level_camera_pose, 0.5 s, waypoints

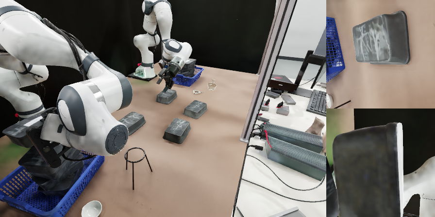R -387 351 470, -82 27 50, -24 -96 12, 51. L -14 440 990, -52 59 -62, 40 81 43, 87. Camera 630, 0 51 86, 100 0 0
R403588368418527550476404512051 L496610497448559438540581543087

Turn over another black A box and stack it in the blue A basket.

R402593365416529546475404514011 L492611500449563441542578547087
